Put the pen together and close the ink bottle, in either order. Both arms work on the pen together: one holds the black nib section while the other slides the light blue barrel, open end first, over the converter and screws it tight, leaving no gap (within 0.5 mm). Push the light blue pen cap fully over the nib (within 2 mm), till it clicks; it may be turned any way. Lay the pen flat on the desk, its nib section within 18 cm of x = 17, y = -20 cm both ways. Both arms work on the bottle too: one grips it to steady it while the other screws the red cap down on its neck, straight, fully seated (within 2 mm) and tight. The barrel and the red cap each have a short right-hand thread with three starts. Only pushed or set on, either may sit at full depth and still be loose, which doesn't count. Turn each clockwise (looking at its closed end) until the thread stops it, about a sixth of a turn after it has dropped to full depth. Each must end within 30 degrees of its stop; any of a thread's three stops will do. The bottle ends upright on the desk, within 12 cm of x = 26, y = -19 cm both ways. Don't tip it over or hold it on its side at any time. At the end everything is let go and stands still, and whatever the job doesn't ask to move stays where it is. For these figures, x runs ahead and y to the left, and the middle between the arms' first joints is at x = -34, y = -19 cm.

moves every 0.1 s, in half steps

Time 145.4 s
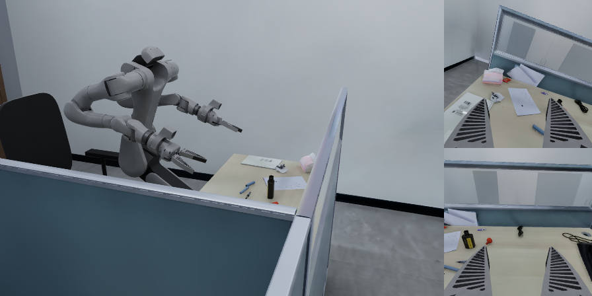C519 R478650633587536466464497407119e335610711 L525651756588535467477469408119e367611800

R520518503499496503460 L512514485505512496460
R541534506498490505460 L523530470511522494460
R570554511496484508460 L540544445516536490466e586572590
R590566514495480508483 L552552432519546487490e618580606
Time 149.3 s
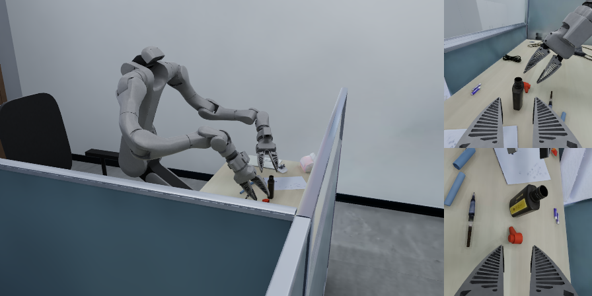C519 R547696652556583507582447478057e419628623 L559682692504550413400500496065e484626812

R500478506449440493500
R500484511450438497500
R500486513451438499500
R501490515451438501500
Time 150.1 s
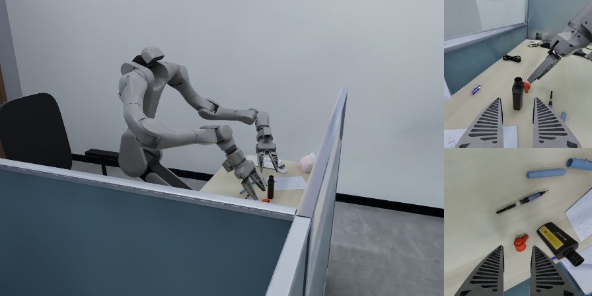C519 R544696657553585496553471579057e427616616 L559682692504550413400500496065e484626812

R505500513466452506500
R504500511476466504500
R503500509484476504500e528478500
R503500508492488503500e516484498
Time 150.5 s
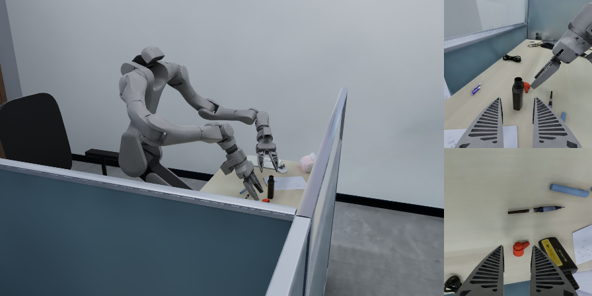C519 R544697658551586493535486593057e432613616 L559682692504550413400500496065e484626812

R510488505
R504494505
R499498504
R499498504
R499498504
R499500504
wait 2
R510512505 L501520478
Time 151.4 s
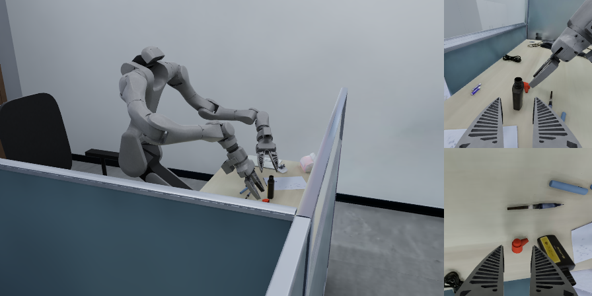C519 R546696658551586494534486593057e433613616 L559682692504550413400500496065e484626811

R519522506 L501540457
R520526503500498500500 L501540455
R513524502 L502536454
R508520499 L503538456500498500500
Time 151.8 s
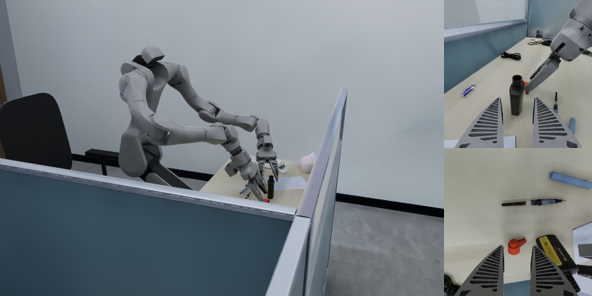C519 R549700659551586495534486593057e436614619 L558691683504550413400500495065e486628805

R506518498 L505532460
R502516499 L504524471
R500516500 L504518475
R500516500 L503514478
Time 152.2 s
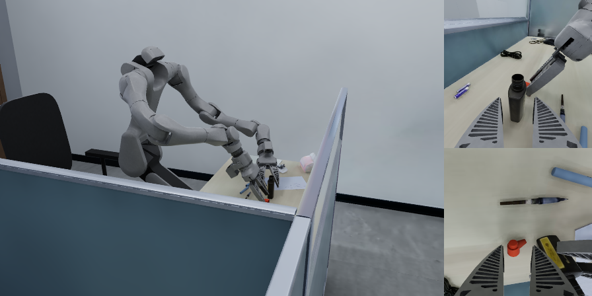C519 R551701659551586495534486593057e436614620 L559695677504549413400499495065e488629799

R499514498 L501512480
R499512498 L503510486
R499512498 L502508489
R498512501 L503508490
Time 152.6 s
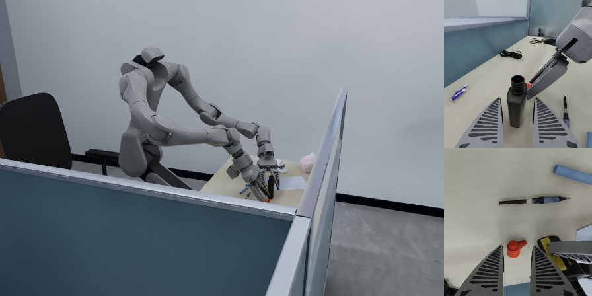C519 R551702658551586495534486593057e437615620 L559697674504549413400499495065e489629796

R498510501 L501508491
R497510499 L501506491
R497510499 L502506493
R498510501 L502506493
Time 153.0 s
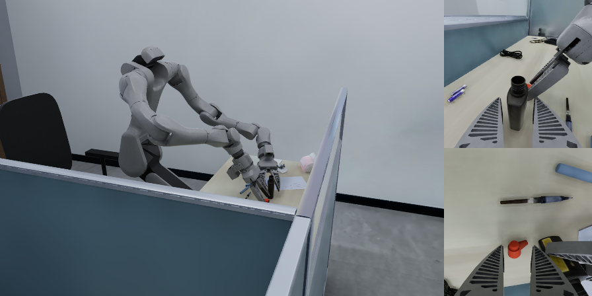C519 R552703658551586494534486593057e437615620 L559698672504549413400499494065e490629795

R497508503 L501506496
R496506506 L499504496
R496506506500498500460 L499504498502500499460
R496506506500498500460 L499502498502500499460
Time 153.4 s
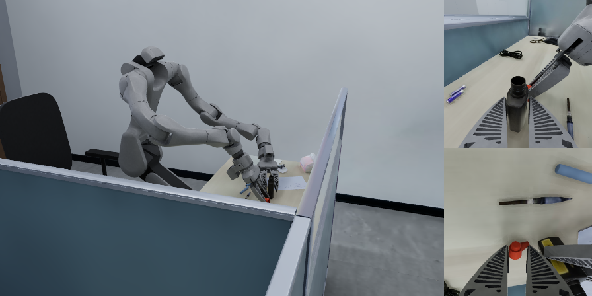C519 R552703658551586494534486593032e437615620 L559698671505549413400499494043e490629794

R498506501500500500463 L501502502502500499460
R497506499501500502474 L501504502502500499461
R496504499501500502474 L501504502502500499461
R496506499499500503474 L501502502502500499462
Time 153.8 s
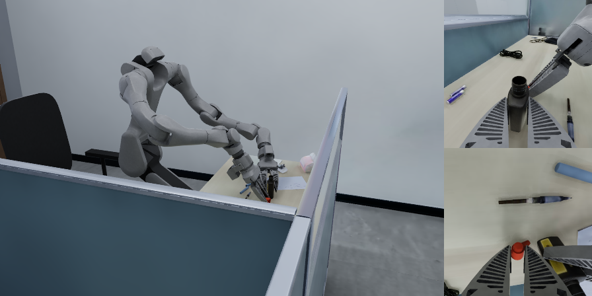C519 R552703659552585495533486593027e437615620 L559698671505550413400500495040e490629794

R496506499
R493504498
R493504498
R493506498
R493506498
R493504498
R493504498
R493504498
R493504498
R493504498
R495504498
R495504498
R493504498
R493502498
R495498498
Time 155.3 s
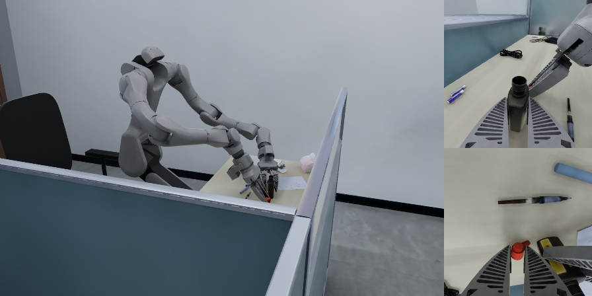C519 R552703659552586494533486593027e437615621 L559698671505550414400500495039e490629794

R495498498501500502531
R495500498500500500531
R497500497500500500527
R501498497500500500505
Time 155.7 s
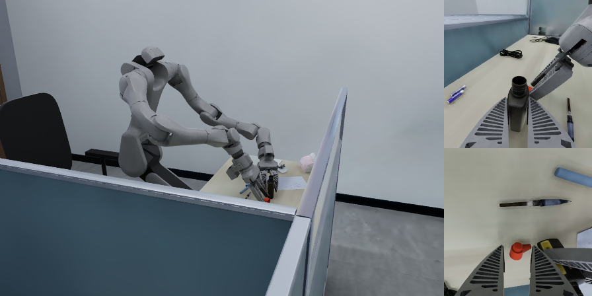C519 R551703659551586495533486593055e437615620 L559698671505550414400500495039e490629794

R503498497
R503498497
hold
R494484500
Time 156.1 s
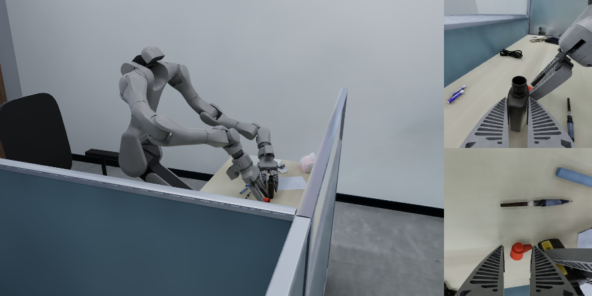C519 R550703659551586495533486593056e437615620 L559698671505550414400500495039e490629794

R488472502
R481456501
R476448498
R488466496
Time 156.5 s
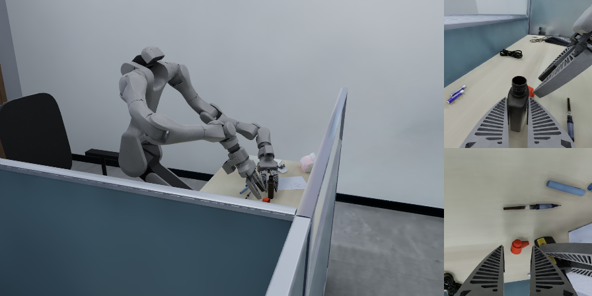C519 R546696660551586495532486594056e434612617 L559698671505550414400500495039e490629794

R498486494
R503494497
R503494497
R504494499
R504494499
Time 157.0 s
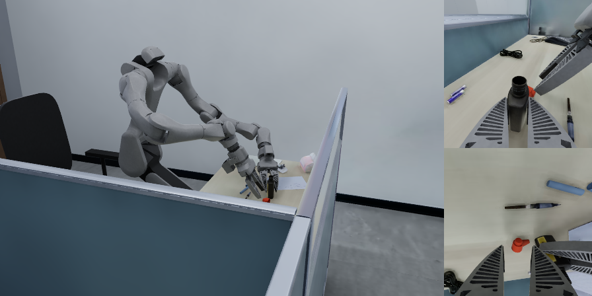C519 R546696659551586495533486594056e434612617 L559698671505550414400500495039e490629794

R502496499
hold
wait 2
R499498503493508498500
R496496506487514494500
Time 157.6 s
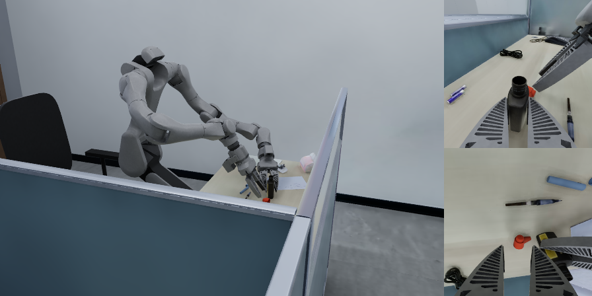C519 R547694658552585489537489592056e434613618 L559698671505550414400500495039e490629794

R495508521490518484500
R493522526494522479500
R488526526498518484500
R489522523502510487500
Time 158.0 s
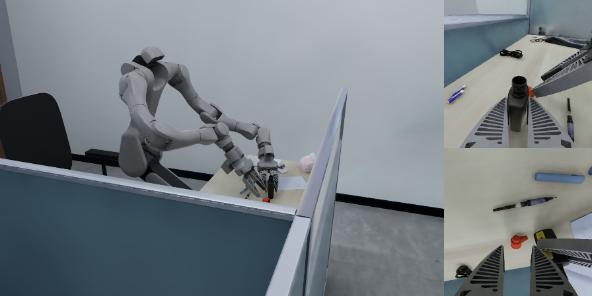C519 R547695661560577478547487587056e433621622 L559698671505550414400500495039e490629794

R494514513500504494500e495506504
R492512507e504496499
R504496501
hold
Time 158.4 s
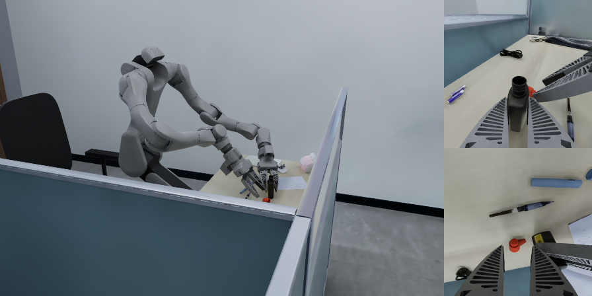C519 R546697663561576478548486587056e433621623 L559698671505550414400500495039e490629794

hold
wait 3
R509512495
R518520491
R519520495502496499500
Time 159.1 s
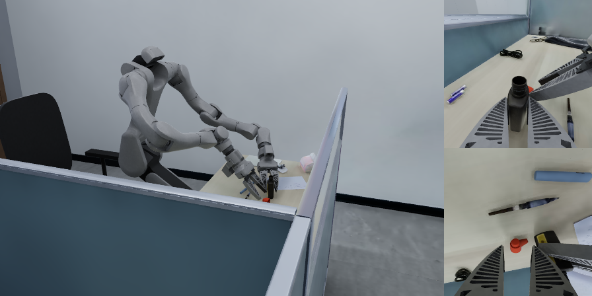C519 R548699661561576478548487587056e433622624 L560698671505550414400500495039e490629794

R515518499
R508516499
R507514502
R506512504
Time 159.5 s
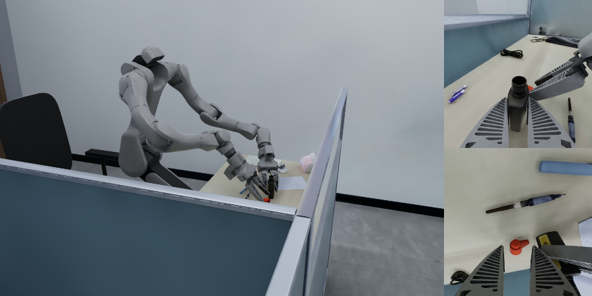C519 R551701660562576478548486587056e434622624 L560698671505550414400500494039e490629794

R504512505e511492500
R505512507e513490500
R513498502
R511496502
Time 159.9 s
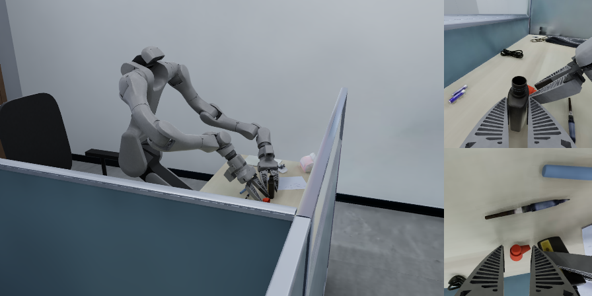C519 R550704660561577478547487587055e435621624 L560698671505550414400500494039e490629794

R511498502
R511498502 L496500499
R510496505 L496500499
R508494505501500497460 L496500499
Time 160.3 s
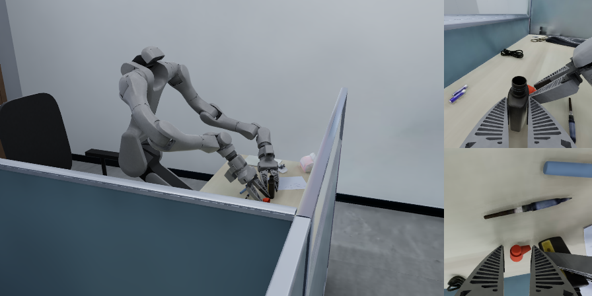C519 R551705660561576478548487587048e435621624 L560698671505550414400500494039e490629794

R507494506501500497460 L495500498
R505496502499500498460 L497500497
R504496501500500500460e508492497
R504496501500500500460e505492496
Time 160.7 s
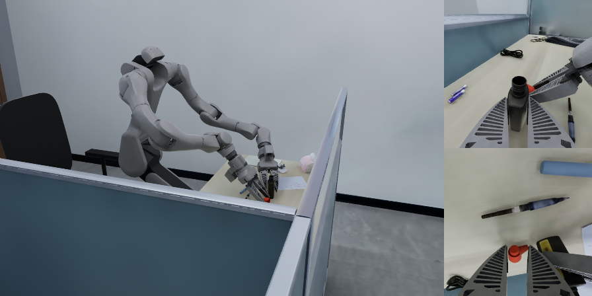C519 R552704660561576478548487587041e436621624 L560698671505550414400500494039e490629794

R504496501
hold
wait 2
R498486501 L498498501
R498472501 L498496501
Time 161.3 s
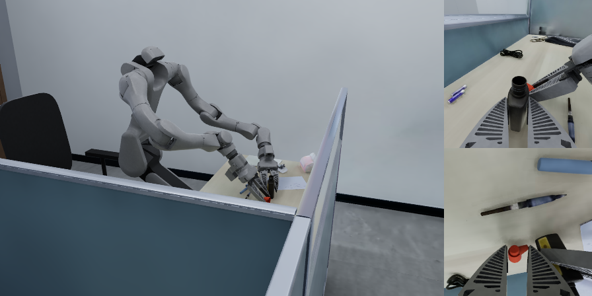C519 R552702660561576479548486587041e436620624 L560698671505550414400500494039e489630794

R499464498525514499490 L500496500498498501490
R501462496551530500490 L502494499498494501490
R498460488561534503490 L504494499499490503490
R487464483560534508490 L504494501499488503490
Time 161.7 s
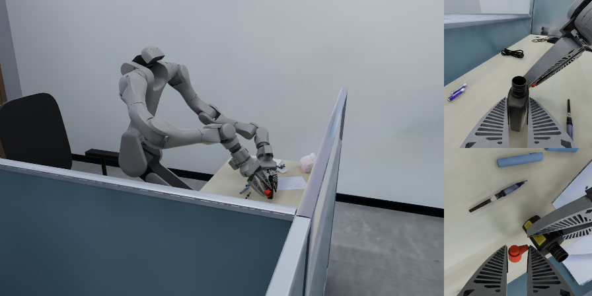C519 R553693661557582496563459566041e432617619 L559698671508550414400499491039e487631795

R489456481557534509490 L506494500499486503490
R489452483557532511490 L506494500499486503490
R493450486558532513490 L504496501499486503490
R495452487556532514490 L504496499498488501490
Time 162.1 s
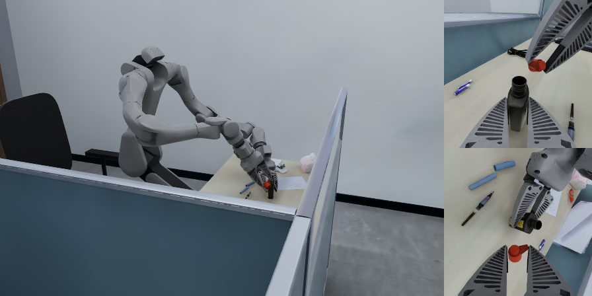C519 R552681659552583520578444527041e427613614 L560698672515551415402498482039e483634797

R499456498556532518490 L504496499498490501490
R504460505556530520490 L504498499499492503490
R513468519557530522490 L504500499
R516478532556528526490 L504502501
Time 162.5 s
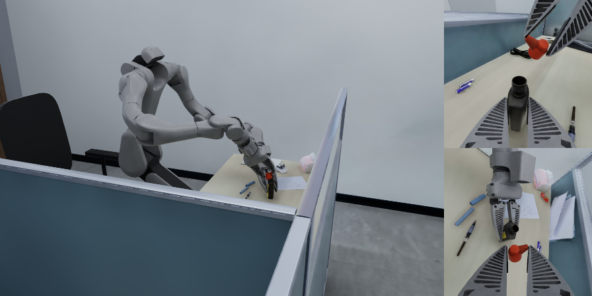C519 R555671662548576543587453485041e429613615 L560698671517551416402497478039e481635797

R524494547555528533490 L505500502
R530504557554528536490 L505500502
R529508555545520535490 L505500502
R524512547535514532490 L505500502
